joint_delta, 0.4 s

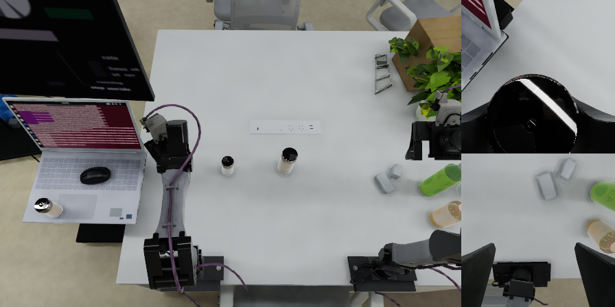R joints -12 85 109 -88 -4 -11, 267 -359 315, 45 -2 -89, 0 -100 2, 87. L joints 4 74 58 -28 -27 -26, 340 395 188, 61 49 -62, 65 -76 2, 55. Camera -124 193 1064, 46 -1 -89, 0 -100 1

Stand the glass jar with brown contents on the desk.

L425629515558411408459
